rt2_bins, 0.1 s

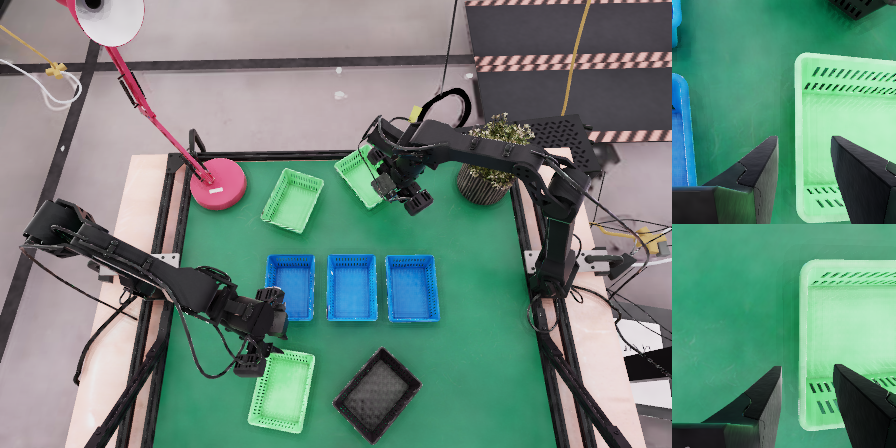R 217 -102 88, 7 21 -98, 80 57 18, 26. L -144 147 94, -26 -48 -84, -96 16 21, 26. Camera -265 2 1005, 40 3 -92, 0 -100 -3

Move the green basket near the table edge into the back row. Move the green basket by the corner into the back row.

0 128 129 124 128 128 128 166 127 127 124 128 128 128 168
